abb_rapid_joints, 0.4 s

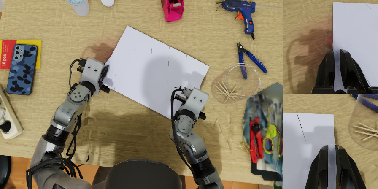R joints -19 -15 24 -14 42 27 -57, 314 -143 35, 81 -29 -51, -34 -94 -1, 9. L joints -24 42 -11 -6 -41 38 0, 353 161 37, 79 -28 -55, -32 -95 2, 8. Camera 149 32 844, 16 0 -99, 14 -99 2
T_ROB_R: MoveAbsJ [-19.4,-14.6,23.8,-14.0,42.5,27.2,-57.3], vmax, fine, tool0;
T_ROB_R: g_MoveTo 8.8;
T_ROB_L: MoveAbsJ [-23.6,41.6,-11.1,-5.9,-41.5,37.8,0.1], vmax, fine, tool0;
T_ROB_L: g_MoveTo 8.5;

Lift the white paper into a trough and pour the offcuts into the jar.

T_ROB_R: MoveAbsJ [-19.2,-14.0,24.6,-12.2,41.7,26.2,-56.4], vmax, fine, tool0;
T_ROB_R: g_MoveTo 0.0;
T_ROB_L: MoveAbsJ [-23.7,41.4,-12.1,-3.4,-40.2,36.2,-1.1], vmax, fine, tool0;
T_ROB_L: g_MoveTo 0.0;
